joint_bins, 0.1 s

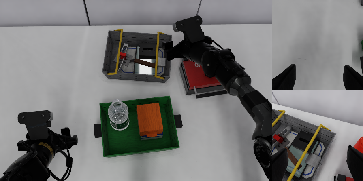R joints 20 118 -89 15 18 -15, 533 -100 180, 71 35 -61, 39 -92 -8, 76. L joints -29 63 -27 40 31 -65, 254 247 149, 61 5 -79, 10 -100 1, 59. Camera 17 24 924, 43 0 -90, 0 -100 0

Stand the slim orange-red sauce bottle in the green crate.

124 130 125 118 131 136 195 128 128 128 128 128 128 153
